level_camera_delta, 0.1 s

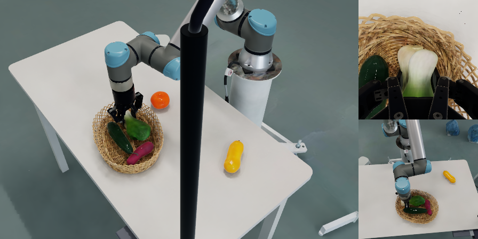R -188 982 923, 1 100 1, 74 -1 67, 48. Camera 1012, 0 73 69, 100 0 0

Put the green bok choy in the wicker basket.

R500493500500500500520
